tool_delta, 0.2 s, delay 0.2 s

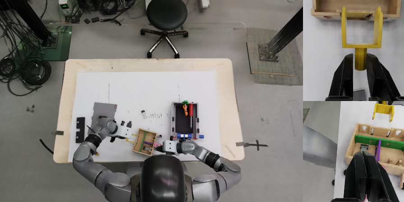R 36 1032 90, -89 46 0, 3 5 100, 0. L -123 1066 158, 39 91 -15, -26 -5 -96, 14. Camera 1115, 1 95 31, 100 -1 0

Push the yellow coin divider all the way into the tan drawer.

R487502518501493496500 L484499510502496503486
